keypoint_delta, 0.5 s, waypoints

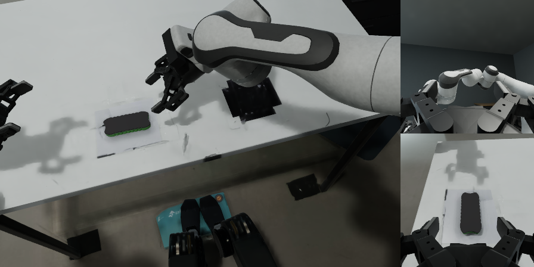R -119 649 497, -73 66 -18, -24 1 97, 85. L -326 481 345, 87 -50 2, 3 0 -100, 85. Camera 769, 0 86 51, 100 0 0

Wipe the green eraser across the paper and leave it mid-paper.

R499500505501501498499500507 L500499499501501498499502507
